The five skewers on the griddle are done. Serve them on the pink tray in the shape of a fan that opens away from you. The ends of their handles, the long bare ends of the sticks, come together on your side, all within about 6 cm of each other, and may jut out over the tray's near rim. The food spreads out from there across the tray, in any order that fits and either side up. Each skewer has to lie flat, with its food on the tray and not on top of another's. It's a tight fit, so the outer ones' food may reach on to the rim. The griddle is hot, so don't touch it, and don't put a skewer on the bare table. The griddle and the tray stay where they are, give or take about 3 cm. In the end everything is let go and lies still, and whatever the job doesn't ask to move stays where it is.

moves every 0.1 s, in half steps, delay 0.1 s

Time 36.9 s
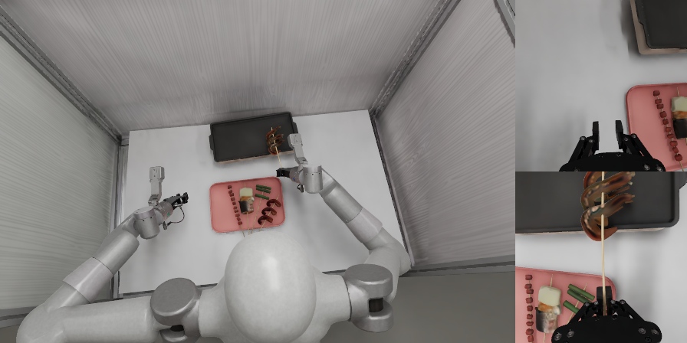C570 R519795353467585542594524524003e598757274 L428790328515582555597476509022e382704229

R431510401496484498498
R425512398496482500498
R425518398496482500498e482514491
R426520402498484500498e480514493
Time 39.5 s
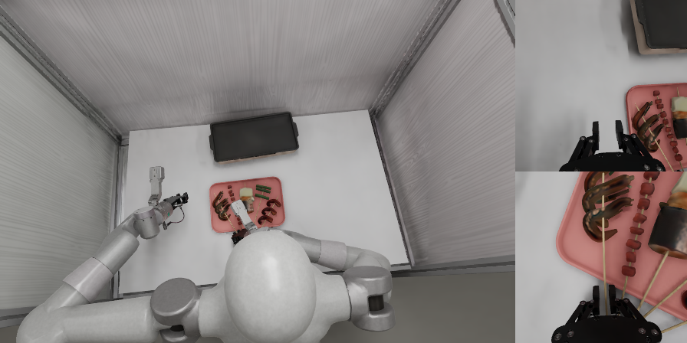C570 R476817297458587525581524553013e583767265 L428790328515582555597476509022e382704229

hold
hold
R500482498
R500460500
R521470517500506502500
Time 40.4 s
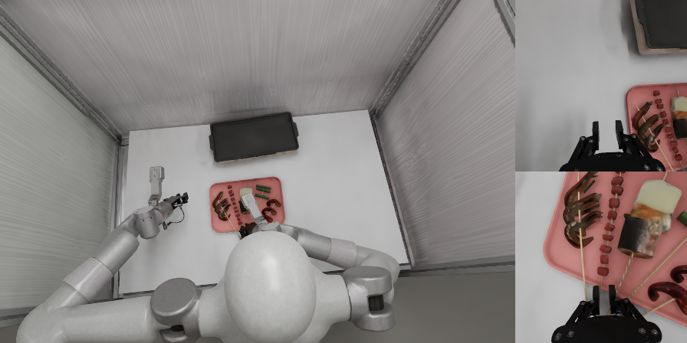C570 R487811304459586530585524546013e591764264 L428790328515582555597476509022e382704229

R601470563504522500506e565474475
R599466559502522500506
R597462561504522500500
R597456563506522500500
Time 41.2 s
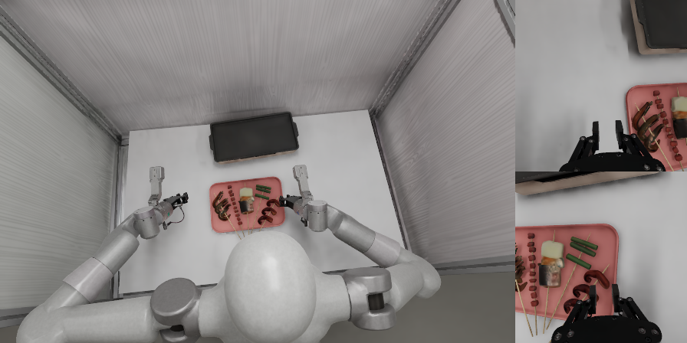C570 R525795329470583546595524519022e614750259 L428790328515582555597476509022e382704229

R572476545504516500500
R553486530502512498500
R541492524500510498500
R522498511
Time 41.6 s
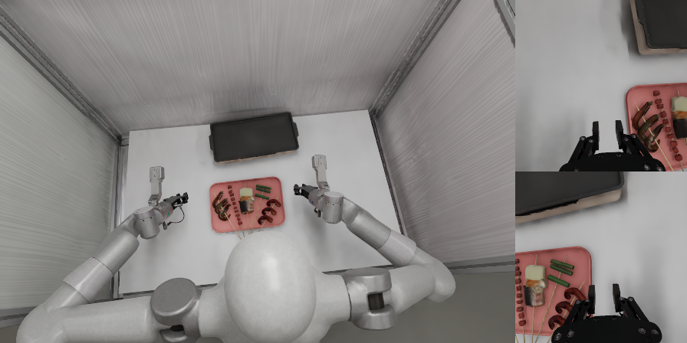C570 R538790337474582551597524510024e621744258 L428790328515582555597476509022e382704229

R510500506
hold
hold
hold
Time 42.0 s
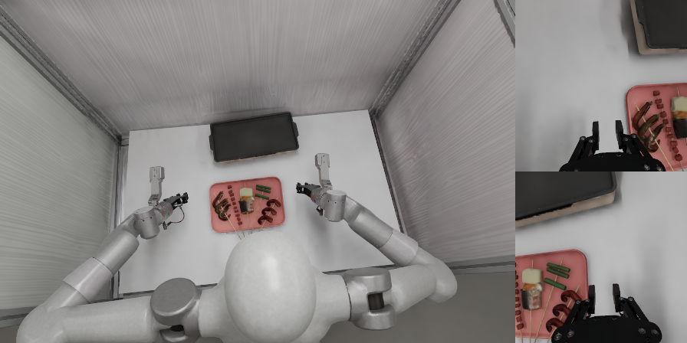C570 R540790338475582551597524509024e621743258 L428790328515582555597476509022e382704229

hold
hold
hold
hold
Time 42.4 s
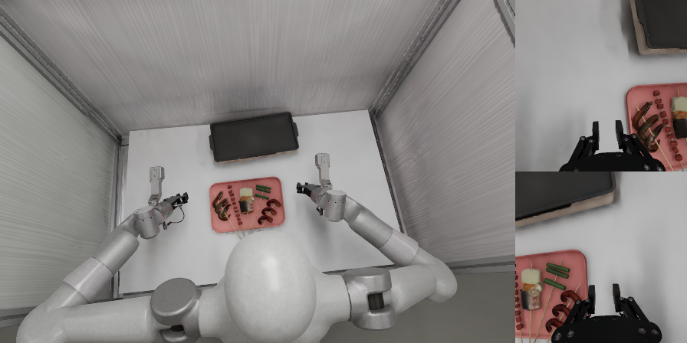C570 R540790338475582551597524508024e621743258 L428790328515582555597476509022e382704229

hold
hold
hold
hold
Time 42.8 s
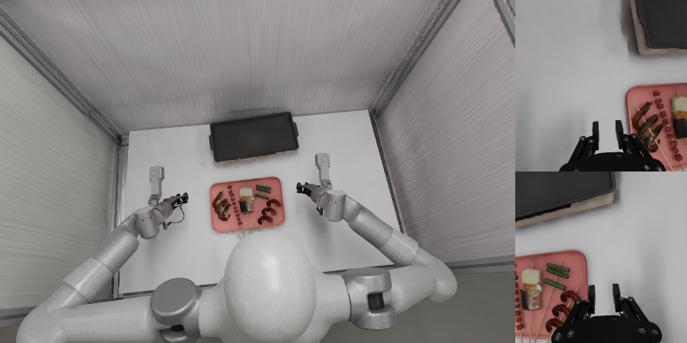C570 R540790338475582551597524508024e621743258 L428790328515582555597476509022e382704229

hold
hold
hold
hold
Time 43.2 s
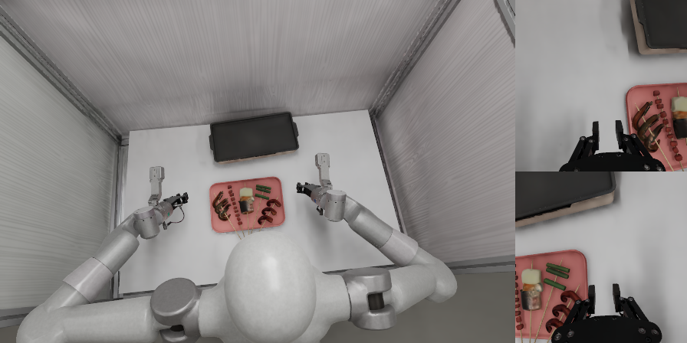C570 R540790338475582551597524508024e621743258 L428790328515582555597476509022e382704229

done
